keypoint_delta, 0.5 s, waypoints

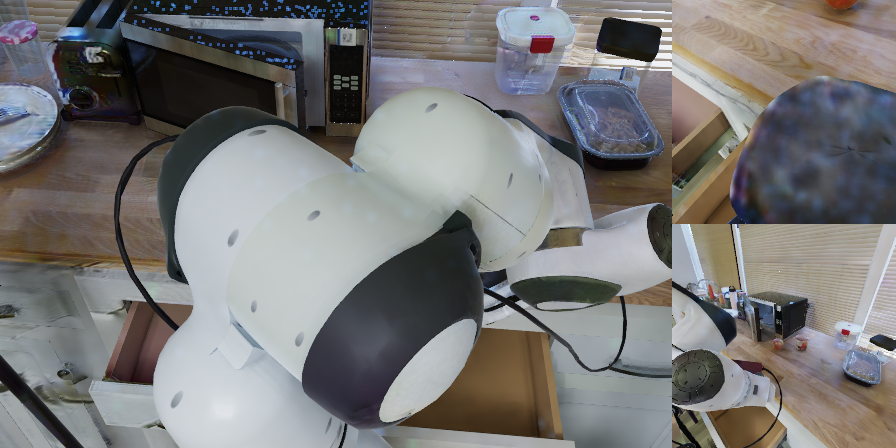R 217 769 589, -34 84 42, 84 8 53, 80. Camera 833, 0 72 69, 100 0 0

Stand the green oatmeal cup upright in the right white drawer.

R479556466509500499487500491
